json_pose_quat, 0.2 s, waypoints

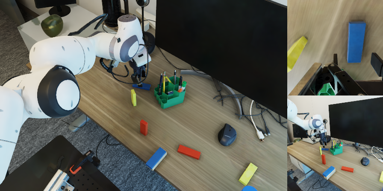R 752 249 59, 10 -13 -99, 89 45 3, 60. Camera 204 -279 887, 46 43 -78, 69 -73 0
{"arm": {"position": [0.752, 0.249, 0.059], "rotation": [0.079, 0.523, 0.848, -0.030], "gripper": 0.060}}

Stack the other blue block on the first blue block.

{"arm": {"position": [0.758, 0.259, 0.052], "rotation": [0.070, 0.525, 0.848, -0.017]}}
